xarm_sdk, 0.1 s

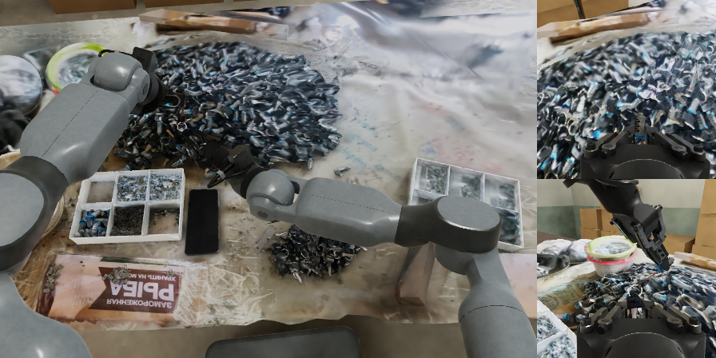R 686 199 118, 74 60 -31, 63 -78 0, 21. L 778 204 145, 53 -25 -81, -42 -91 1, 14. Camera 127 61 931, 46 -5 -89, -11 -99 0
right.set_servo_cartesian([686.5, 198.6, 118.0, 179.9, -71.9, 39.1])
right.set_gripper_position(202)
left.set_servo_cartesian([777.5, 204.1, 145.5, 179.5, -36.0, -24.6])
left.set_gripper_position(135)

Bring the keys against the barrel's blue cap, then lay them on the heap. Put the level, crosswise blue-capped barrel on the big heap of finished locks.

right.set_servo_cartesian([690.9, 196.7, 122.3, 179.1, -72.0, 39.8])
right.set_gripper_position(0)
left.set_servo_cartesian([777.4, 204.1, 145.4, 179.5, -36.1, -24.7])
left.set_gripper_position(0)
